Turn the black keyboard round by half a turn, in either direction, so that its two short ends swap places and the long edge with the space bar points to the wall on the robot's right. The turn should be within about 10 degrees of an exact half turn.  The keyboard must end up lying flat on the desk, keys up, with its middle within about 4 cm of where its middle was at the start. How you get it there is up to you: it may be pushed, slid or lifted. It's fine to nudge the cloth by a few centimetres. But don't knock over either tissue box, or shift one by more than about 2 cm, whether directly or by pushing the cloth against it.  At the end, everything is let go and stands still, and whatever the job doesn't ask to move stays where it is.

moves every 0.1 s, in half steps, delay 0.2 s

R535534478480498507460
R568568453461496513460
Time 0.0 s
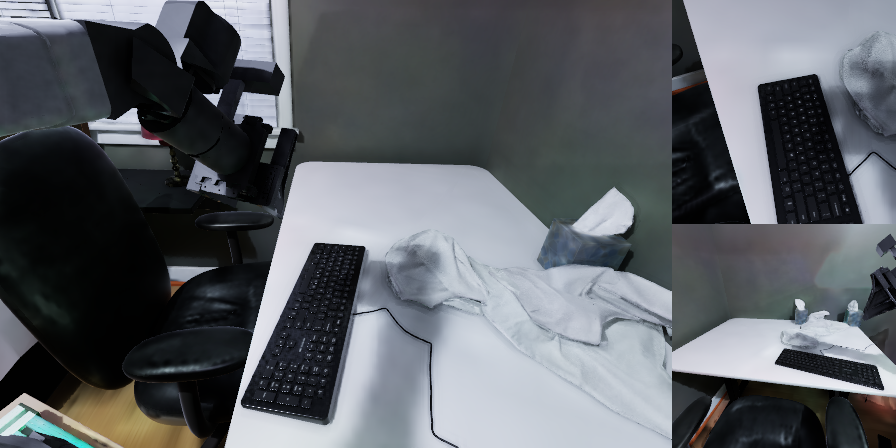C532 R474560356526566570593501464074

R591602435442492518460
R582632421430486526461
R558640417427478531483
R550630418431478532500
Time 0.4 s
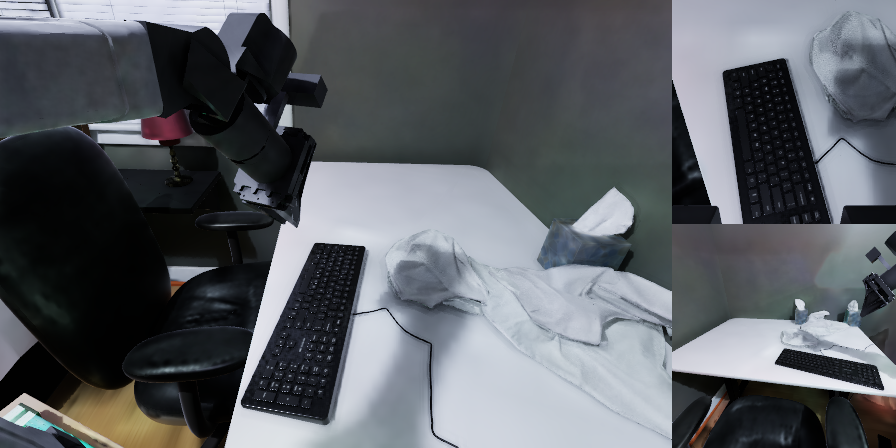C532 R488565352528575560592497460009

R545616423440478530500
R544610427444480528500
R539608430448482527500
R539604432449486523500
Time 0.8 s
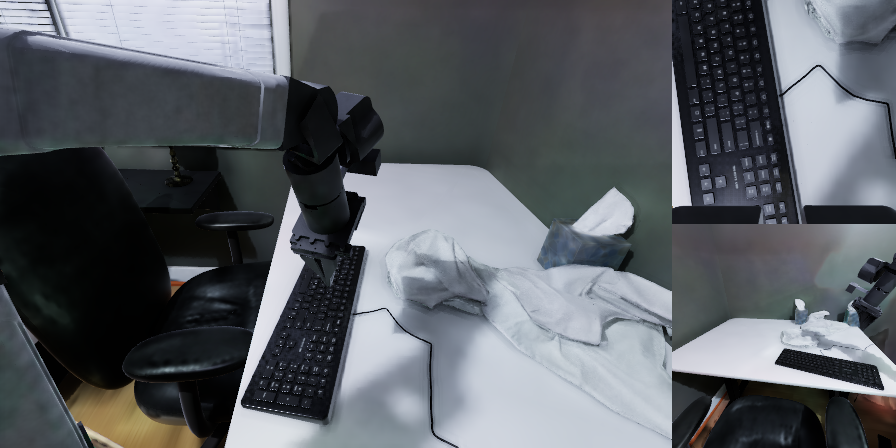C532 R501584342517592535594496465000

R534600435453488522500
R534596437456490518500
R529590442461490515500
R522588447465492514500
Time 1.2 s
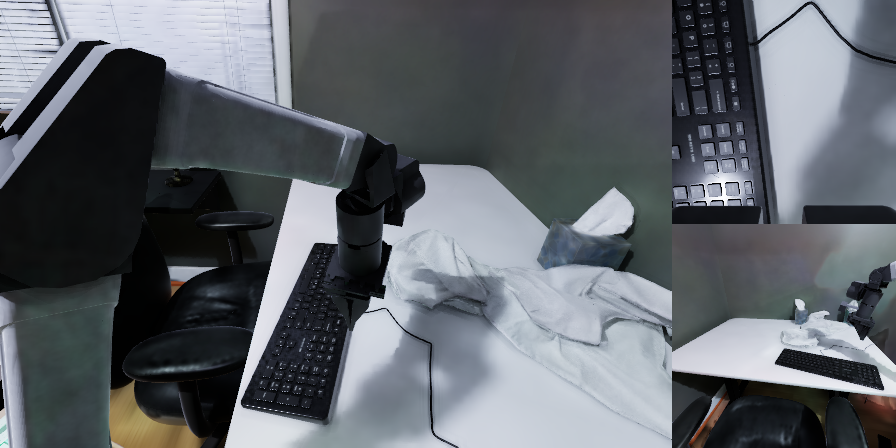C532 R509599336506598517595500470000

R510584459474494511500
R505582470480494507500
R502574478487496504500
R500572480489496502500
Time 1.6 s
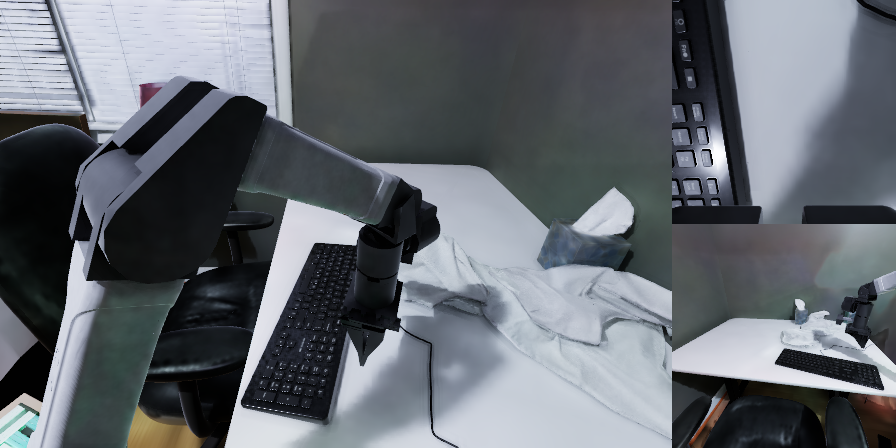C532 R513611331500600504596501473000

R492568476489498506500
R488562475489498506500
R488554475489498506500
R487550473489498506500
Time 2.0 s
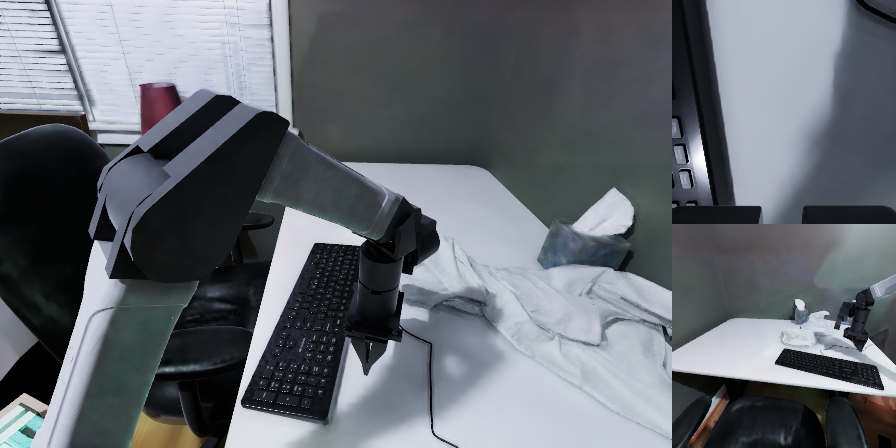C532 R515617332502600504596500474000

R487550473488500508500
R483552472486500508500
R483554470486500508500
R481554470486500510500
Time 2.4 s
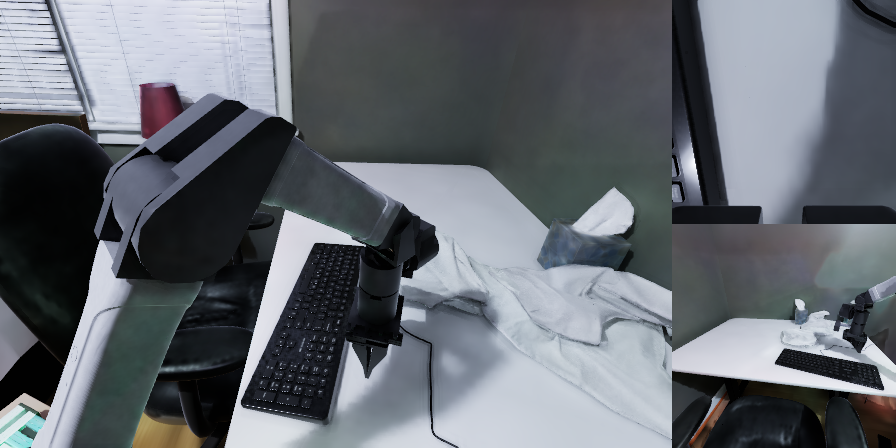C532 R516619332503600505597499474000

R481552470486500510500
R481552470488500508500
R481550470488500508500
R479550470488500508500
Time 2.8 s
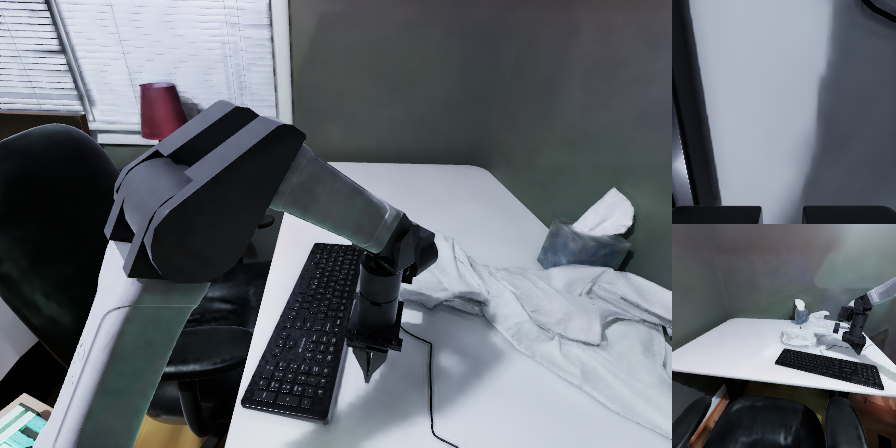C532 R516622332502600505597499474000

R481550472488500508500
R481554470488500508500
R479550470486500510500
R479544470486500510500
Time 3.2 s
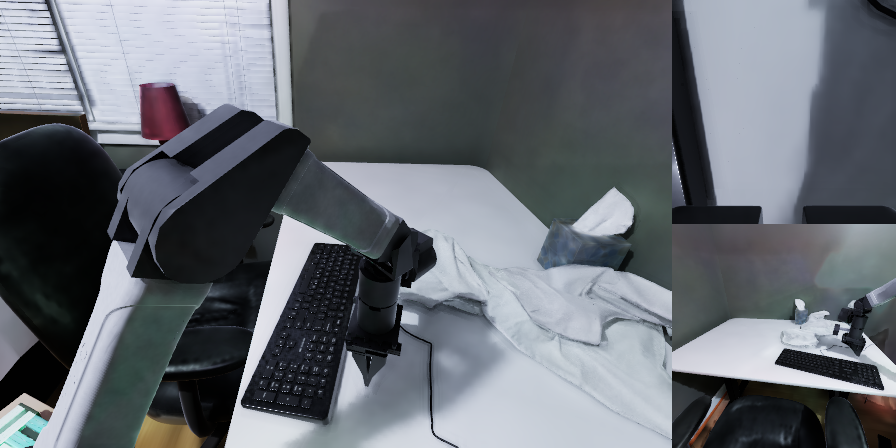C532 R516624332503600505596499474000

R479538470486500510500
R481532470488500508500
R481532472488500508500
R483528472488500508500
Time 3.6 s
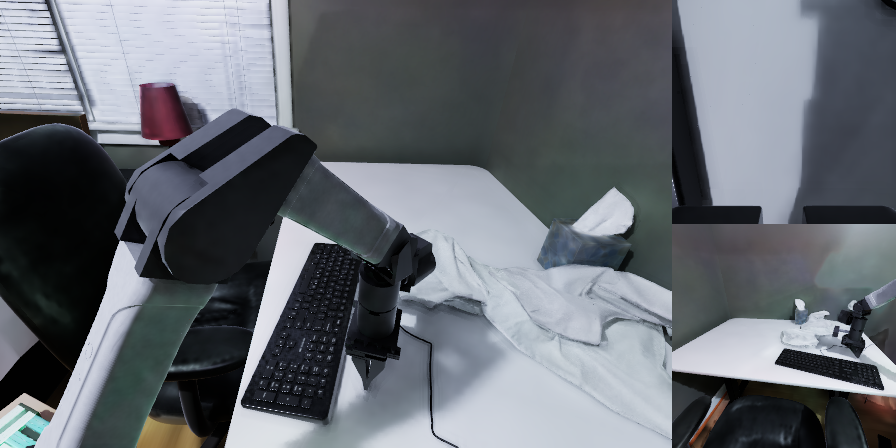C532 R516626332502600504597499474000

R488520479491500506500
R493512484495500503500
R493512484495500503500
R493500484495500503500
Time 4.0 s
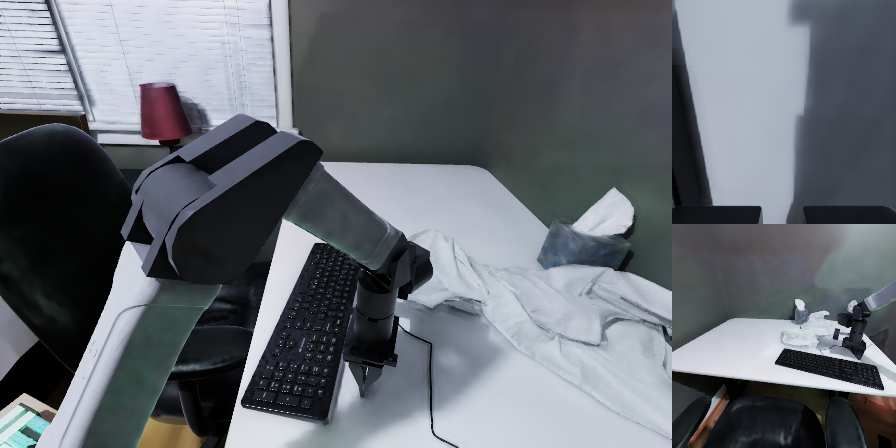C532 R514628331501600502597500474000

R493488484495500503500
R472488489495496503500
R453486491493490503500
R432488492493488505500
R418488493494488509500
R411488498496496511500
R411488498497508514500
R402488502497518514500
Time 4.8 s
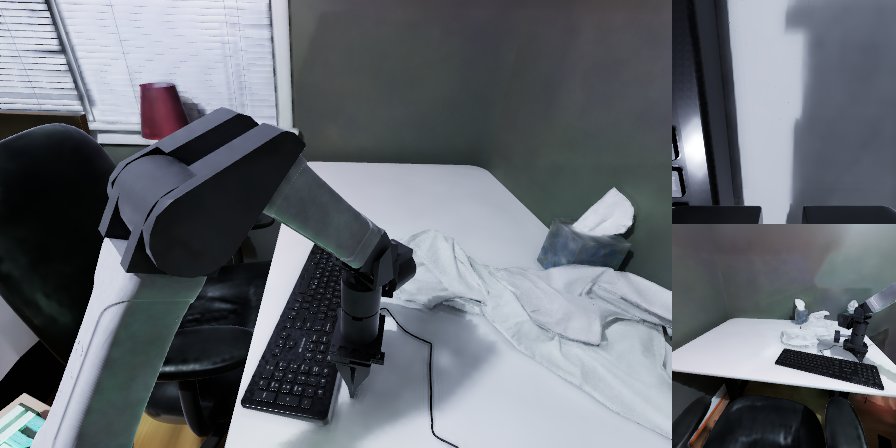C532 R509628330502600500598498480000

R391488508499526514500
R381488515501530516500
R372488519503532519500
R376488524505532517500
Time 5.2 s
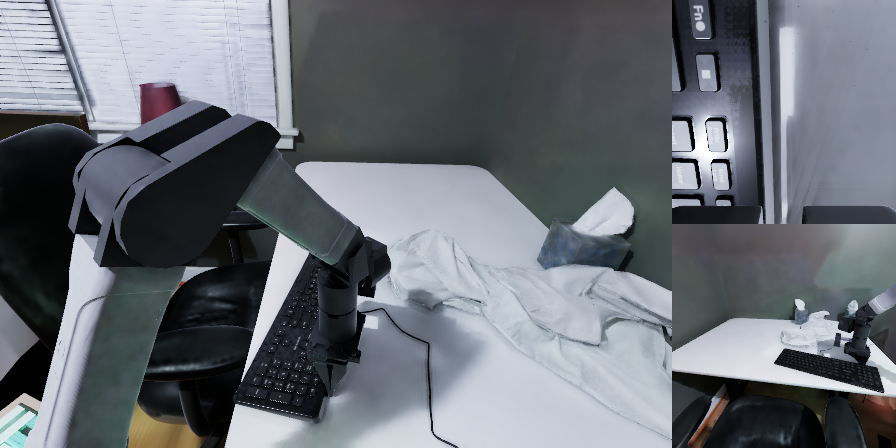C532 R500628331503600498597496475000

R379488527507534518500
R380488531507534518500
R384488534507534516500
R388486536510534514500
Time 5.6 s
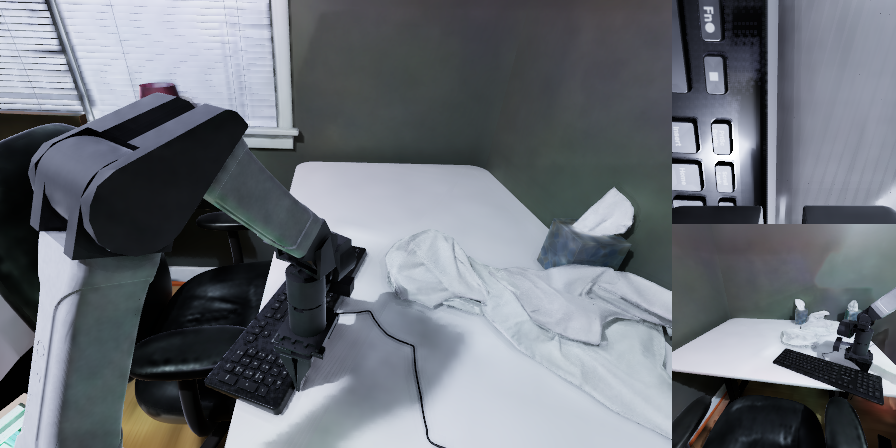C532 R487628333502600496593497464000

R387486538510536514500
R388486543512534514500
R392486547512532514500
R414486539514526515500
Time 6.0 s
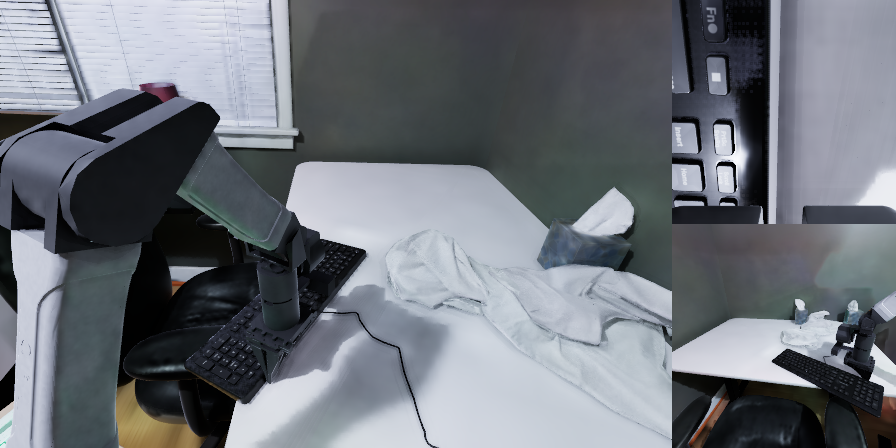C532 R476628336503600496588496453000

R433486530513520517500
R472484509510520512500
R497480495507520507500
R506468489507520507500
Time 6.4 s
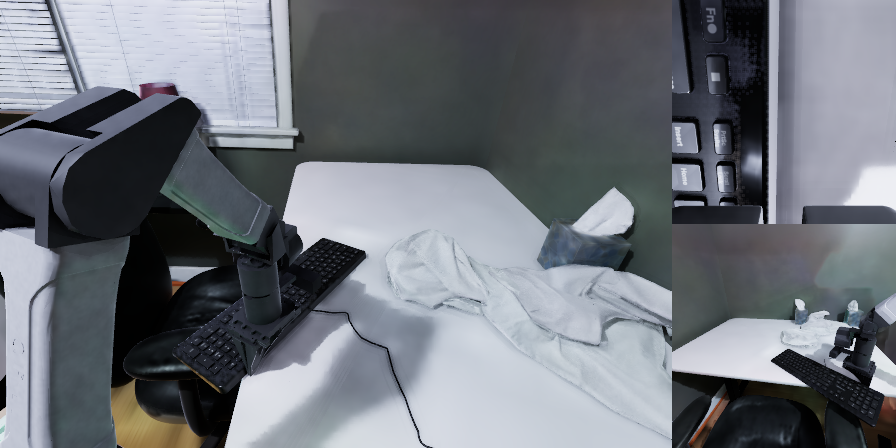C532 R468628339503600496584495445000

R513454484507522507500
R508424487507518505500
R498400489505512507500
R487396496503508507500
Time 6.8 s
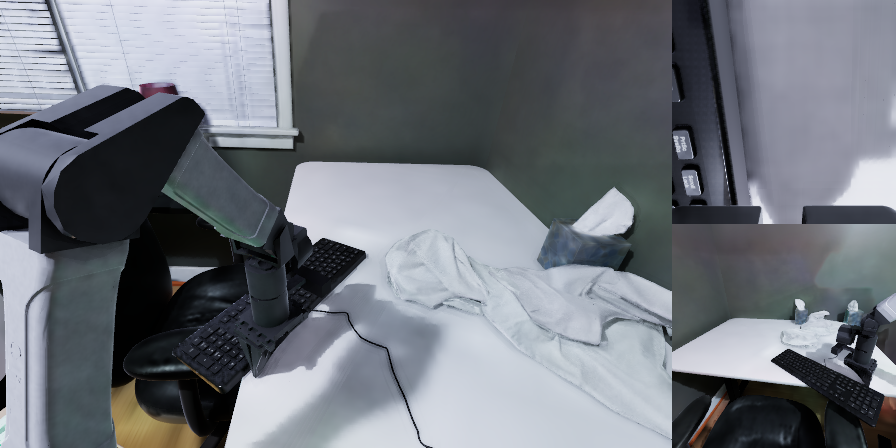C532 R472627337503600497579496439000

R485400503503506507500
R484428542503500507500
R484450578502496509500
R482468619502492509500
